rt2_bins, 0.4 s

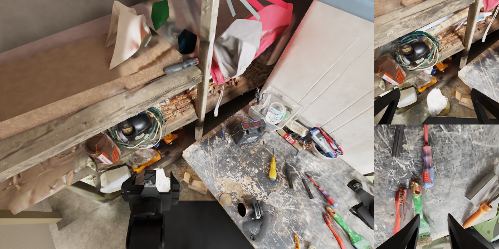R 250 -593 110, 14 -18 -97, 44 -87 22, 38. L 329 126 290, 86 9 -50, 3 -99 -14, 99. Base. Camera 219 24 790, 49 1 -87, 0 -100 -1

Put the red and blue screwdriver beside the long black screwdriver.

0 126 128 128 128 128 128 156 128 128 128 128 128 128 2 128 128 128
